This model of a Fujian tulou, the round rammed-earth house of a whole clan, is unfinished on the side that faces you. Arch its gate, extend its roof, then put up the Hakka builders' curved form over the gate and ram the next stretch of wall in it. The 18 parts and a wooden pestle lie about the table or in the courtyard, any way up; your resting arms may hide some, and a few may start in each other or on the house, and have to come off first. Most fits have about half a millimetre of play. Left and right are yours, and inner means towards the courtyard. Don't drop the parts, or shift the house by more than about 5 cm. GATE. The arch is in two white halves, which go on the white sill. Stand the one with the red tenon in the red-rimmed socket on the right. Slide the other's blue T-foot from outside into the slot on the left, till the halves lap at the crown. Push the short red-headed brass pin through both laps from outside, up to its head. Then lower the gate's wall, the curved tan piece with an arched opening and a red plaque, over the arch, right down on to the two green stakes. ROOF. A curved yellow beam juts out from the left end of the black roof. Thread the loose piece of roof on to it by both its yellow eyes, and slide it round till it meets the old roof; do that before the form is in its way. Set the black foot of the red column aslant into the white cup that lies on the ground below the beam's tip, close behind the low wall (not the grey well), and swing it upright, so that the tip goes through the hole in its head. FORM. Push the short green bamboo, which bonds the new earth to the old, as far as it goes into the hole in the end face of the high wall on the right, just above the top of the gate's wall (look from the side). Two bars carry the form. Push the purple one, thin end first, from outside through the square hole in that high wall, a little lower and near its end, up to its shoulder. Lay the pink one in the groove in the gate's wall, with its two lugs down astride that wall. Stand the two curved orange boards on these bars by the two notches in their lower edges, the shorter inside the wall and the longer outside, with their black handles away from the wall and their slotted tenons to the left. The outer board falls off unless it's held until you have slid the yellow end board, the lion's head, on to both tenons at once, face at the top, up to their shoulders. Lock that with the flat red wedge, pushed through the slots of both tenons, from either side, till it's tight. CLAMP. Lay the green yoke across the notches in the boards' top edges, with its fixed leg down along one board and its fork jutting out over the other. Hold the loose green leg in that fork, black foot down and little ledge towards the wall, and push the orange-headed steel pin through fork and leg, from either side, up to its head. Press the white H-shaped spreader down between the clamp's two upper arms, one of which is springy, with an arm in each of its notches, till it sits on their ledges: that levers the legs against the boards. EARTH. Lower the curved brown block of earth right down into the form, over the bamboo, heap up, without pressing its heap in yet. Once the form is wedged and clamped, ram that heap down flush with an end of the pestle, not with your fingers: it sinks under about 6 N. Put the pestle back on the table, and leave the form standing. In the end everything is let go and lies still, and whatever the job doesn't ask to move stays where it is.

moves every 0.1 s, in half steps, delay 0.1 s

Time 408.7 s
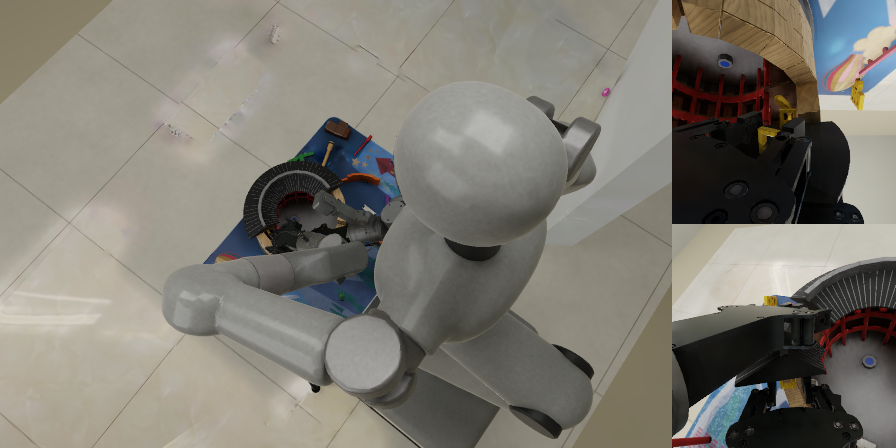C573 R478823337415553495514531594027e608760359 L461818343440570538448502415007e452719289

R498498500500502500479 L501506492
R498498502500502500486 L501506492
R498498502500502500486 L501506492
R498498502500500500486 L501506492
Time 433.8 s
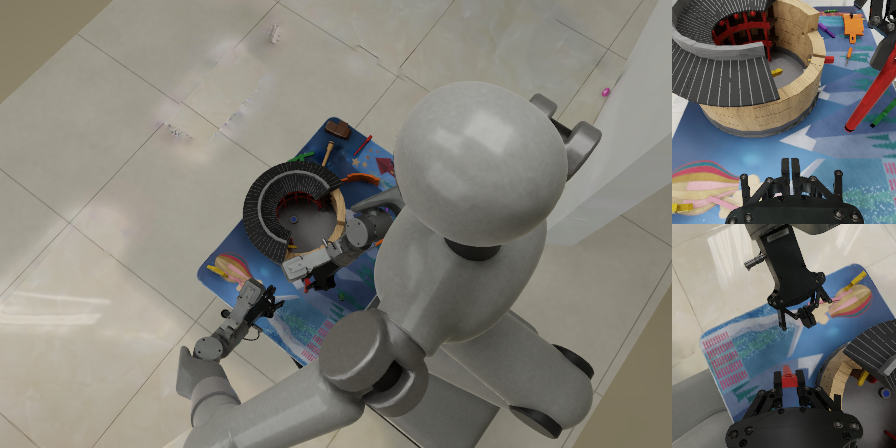C573 R483814316447582477456497590014e592764359 L461837314545557569584500446002e456733235

R533460612495542509490
R525472615495542509490
R519488616495540509490
R492540574497538507490
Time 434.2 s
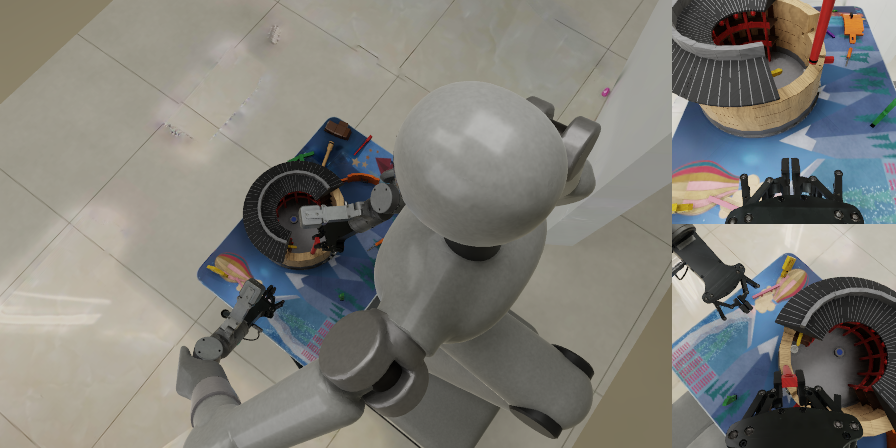C573 R488808338438578491484498599014e607761353 L461837314545557569584500446002e456733235

R466584528499536506490
R457600483497530505490
R457592473497526505490
R462570464496516503490
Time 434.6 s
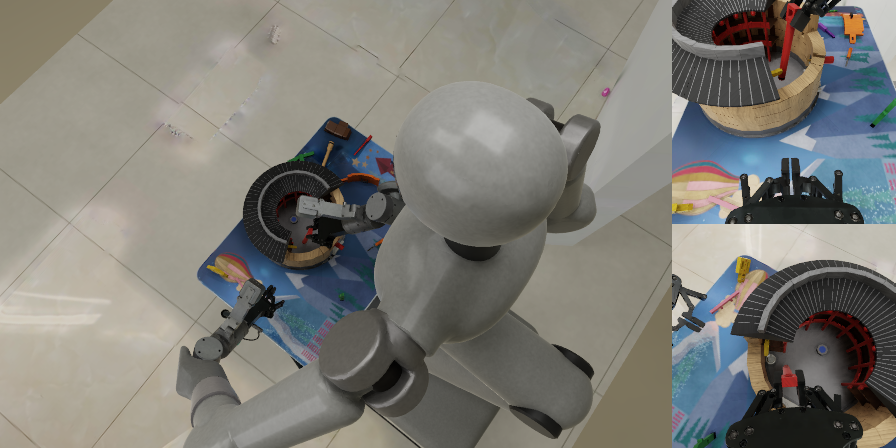C573 R481823344434575506508498600014e606762341 L461837314545557569584500446002e456733235

R468550463498508500490
R477520482
R489504494
R494496503
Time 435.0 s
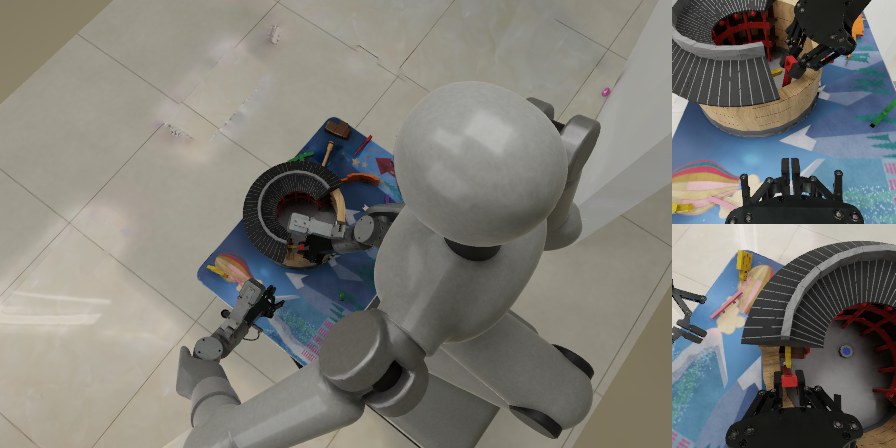C573 R477832338434575509513500599014e599763334 L461837314545557569584500446002e456733235

R496496503
R496496503
R496496503
R496496503
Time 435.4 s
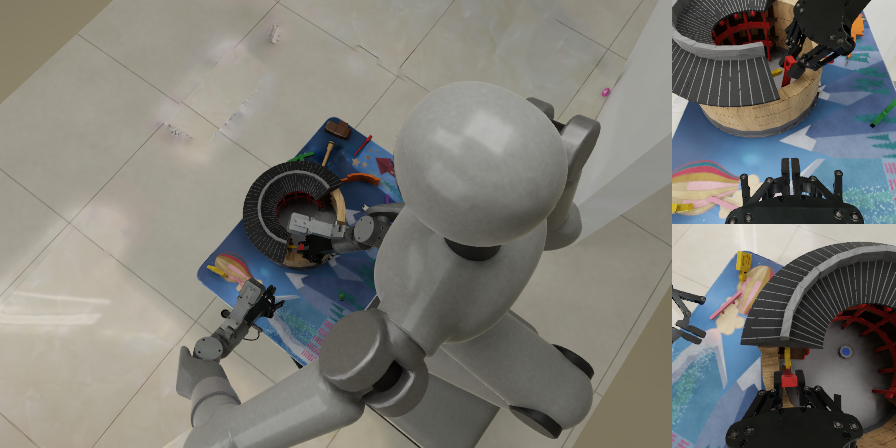C573 R477832338434575509513500599014e599763334 L461837314545557569584500446002e456733235

R496496501
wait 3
R498506500500500498490
R498512500499500496490
R498514500
R494508501500500490490e479508520
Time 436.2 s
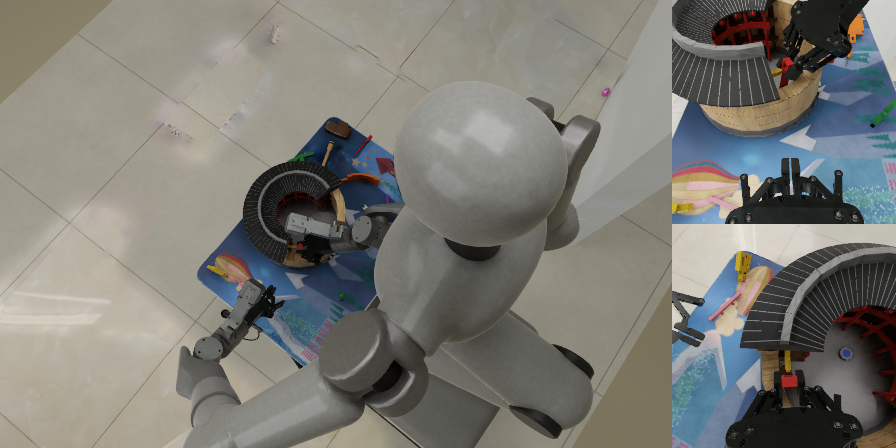C573 R476832339435575509513499599014e597764334 L461837314545557569584500446002e456733235

R490504502499500484490e465510522
R488502502499498482490
R490500502498500490490
R494500503
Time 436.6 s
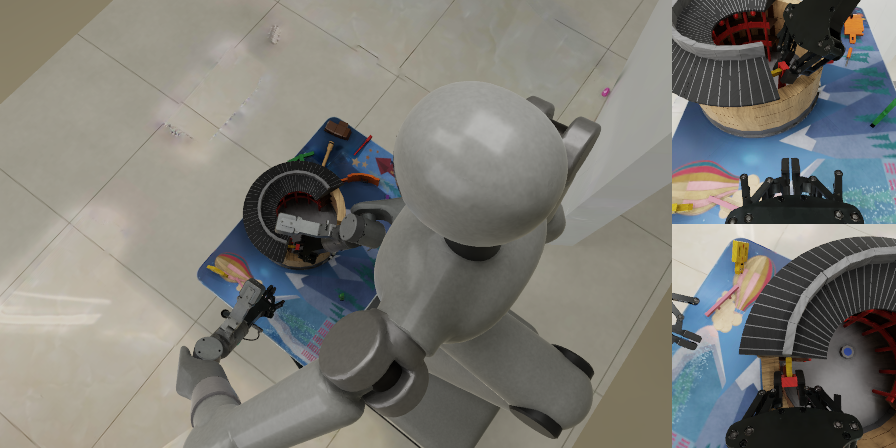C573 R474833339442581508513499599014e592765336 L461837314545557569584500446002e456733235

Re498502511
Re498502511
hold
hold
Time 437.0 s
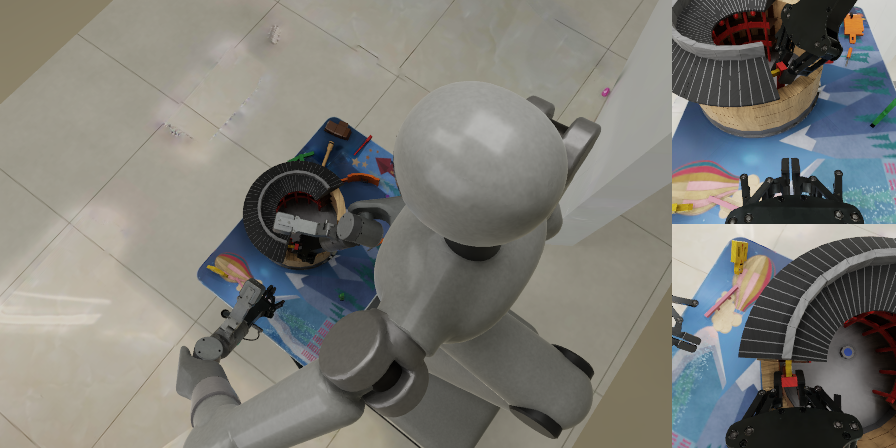C573 R474833339443582508513499599014e591765337 L461837314545557569584500446002e456733235

hold
R494500503499500492490
R490500502498500486490
R486500502497500484490
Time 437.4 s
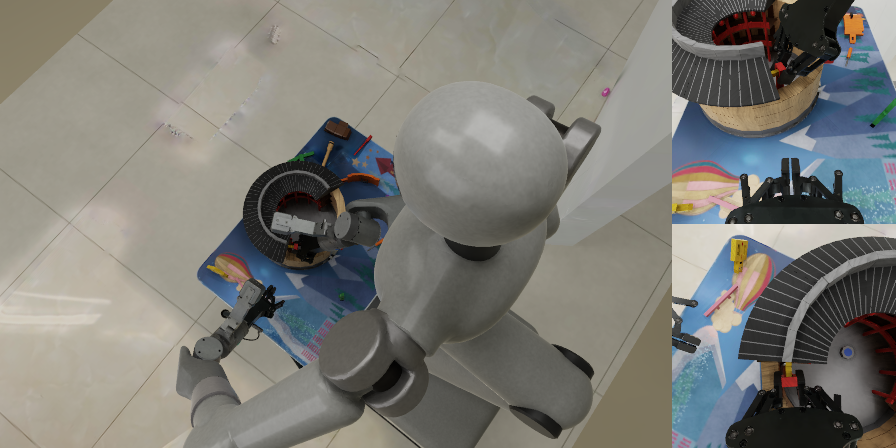C573 R473833339446584508513499599014e589765337 L461837314545557569584500446002e456733235

R490500502498500490490
R496500503e487502518
Re497502519
hold
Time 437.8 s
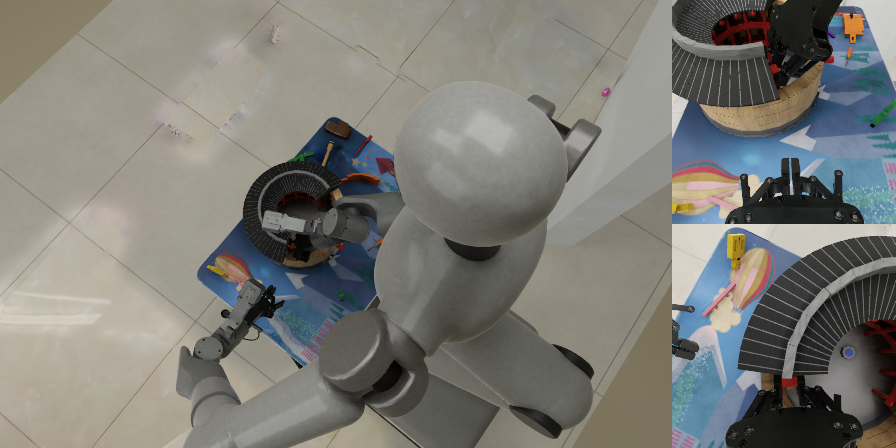C573 R472833339451587507513500599014e584766338 L461837314545557569584500446002e456733235

hold
hold
R500500500500500500514
hold
R500500500500500500509
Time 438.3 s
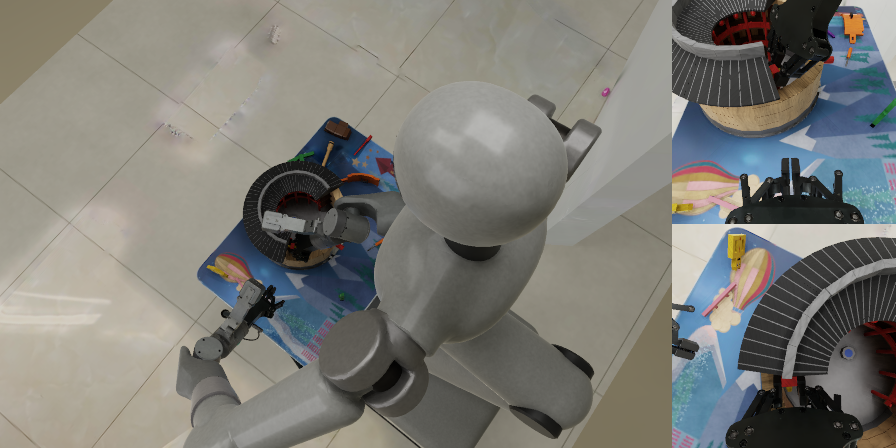C573 R472833339451587507513499599020e584766339 L461837314545557569584500446002e456733235

hold
Re500500510
Re500500510
hold
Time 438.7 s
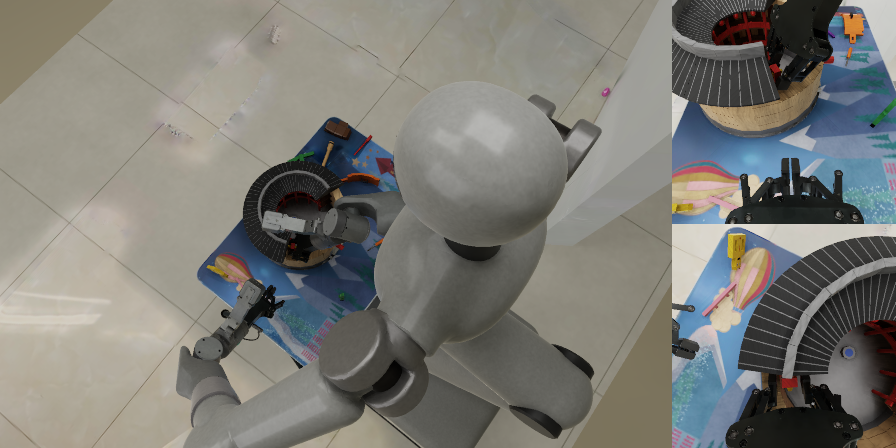C573 R472833339451587507513500599025e585766340 L461837314545557569584500446002e456733235

R514482500
R529464501
R547464517497504496491
R557472529497508492491
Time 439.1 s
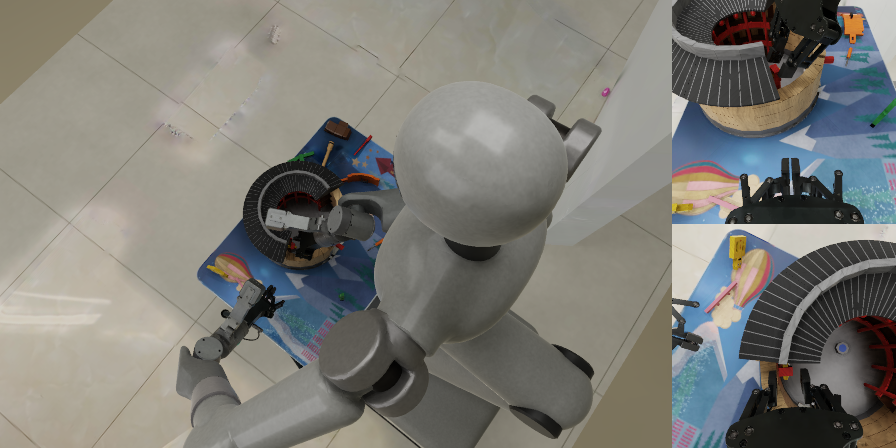C573 R475828340451587507513500599024e588766340 L461837314545557569584500446002e456733235

R558476535497508492494e540496520
R558482535496506490500e539494526
R560486543498506490500
R561488541496508490500
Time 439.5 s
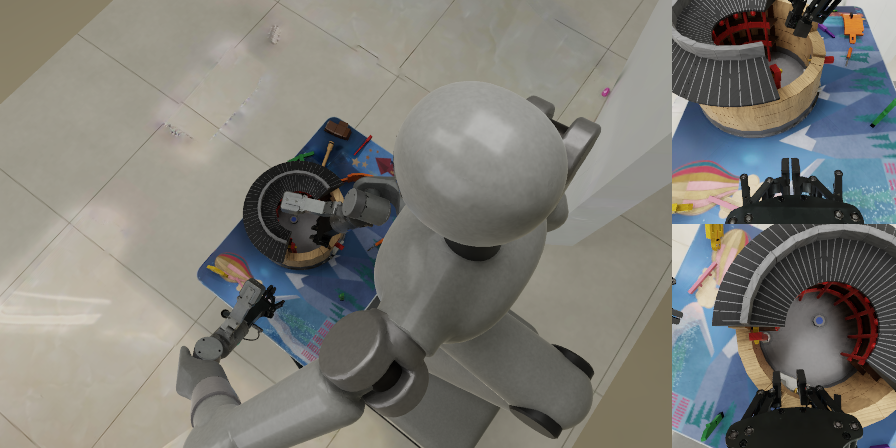C573 R486824347457590507518501598017e595765343 L461837314545557569584500446002e456733235

R545492529497506492500
R546496533499506492500
R553498540498508490500
R560498547498508488500
